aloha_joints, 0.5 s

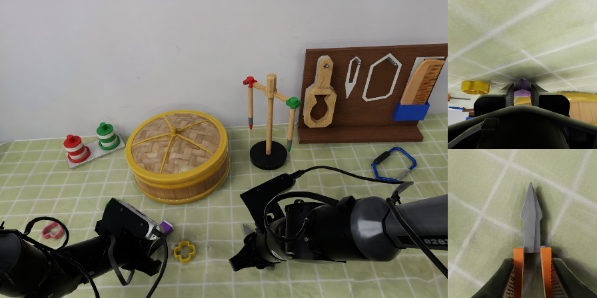R joints 49 111 -56 -42 18 63, 303 -12 15, 41 21 -89, 47 -88 0, 21. L joints -1 109 -24 40 -45 -11, 334 180 15, 62 -48 -62, 61 80 -1, 22. Camera 18 20 539, 71 4 -70, -1 -100 -7
[-0.023, 1.897, -0.428, 0.705, -0.782, -0.186, 0.22, 0.852, 1.929, -0.979, -0.728, 0.312, 1.099, 0.21]

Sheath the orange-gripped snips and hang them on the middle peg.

[-0.023, 1.819, -0.430, 0.761, -0.723, -0.262, 0.13, 0.813, 1.867, -0.984, -0.439, 0.309, 0.659, 0.10]
